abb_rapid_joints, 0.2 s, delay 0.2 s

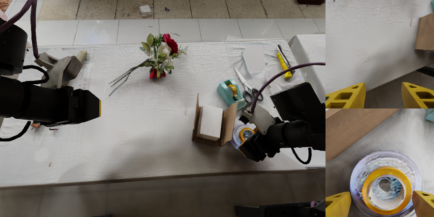R joints 22 71 36 -38 -6 -17, 213 -203 44, 23 21 -95, 64 -77 -1, 67. L joints -4 73 68 -68 28 -5, 247 214 193, 22 -49 -84, -11 -87 48, 38. Camera 71 76 556, 44 -5 -90, -6 -100 3
T_ROB_R: MoveAbsJ [22.3,70.9,36.0,-38.3,-5.9,-16.5], vmax, fine, tool0;
T_ROB_R: g_MoveTo 66.7;
T_ROB_L: MoveAbsJ [-4.0,72.6,67.5,-68.1,28.1,-5.0], vmax, fine, tool0;
T_ROB_L: g_MoveTo 38.2;

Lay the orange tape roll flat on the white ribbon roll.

T_ROB_R: MoveAbsJ [17.0,64.2,50.2,-57.7,-7.2,-21.8], vmax, fine, tool0;
T_ROB_R: g_MoveTo 68.0;
T_ROB_L: g_MoveTo 39.0;
